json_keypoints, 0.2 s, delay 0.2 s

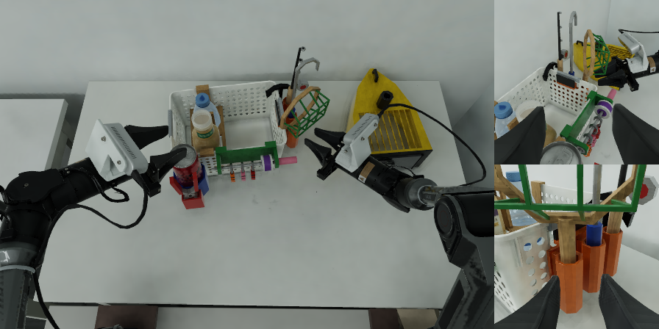R 436 -113 110, 66 73 -16, 74 -67 -1, 28. L 315 164 304, 59 -75 -29, -78 -62 0, 49. Camera 3 14 854, 44 3 -90, 2 -100 -3
{"right": {"points": [356.7, -201.4, 129.3, 418.1, -97.4, 109.7, 453.7, -129.5, 109.4]}, "left": {"points": [243.4, 253.7, 339.5, 287.7, 142.4, 304.4, 341.7, 185.2, 304.3]}}

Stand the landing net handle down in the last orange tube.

{"right": {"points": [328.5, -214.3, 147.8, 399.0, -116.3, 127.4, 432.0, -152.2, 127.1]}, "left": {"points": [243.5, 253.7, 339.4, 287.8, 142.4, 304.2, 341.6, 185.1, 304.1]}}
